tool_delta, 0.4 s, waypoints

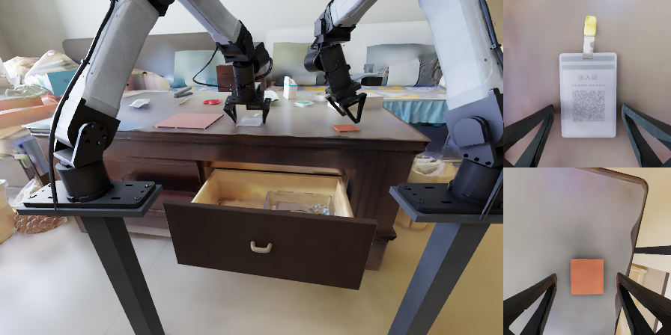R 283 180 674, 42 91 0, 5 -2 -100, 85. L -13 209 764, 6 92 39, 98 2 -20, 98. Camera 225, -1 46 89, 100 3 0

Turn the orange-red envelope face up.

R492501521500500500499 L515500467499501500501
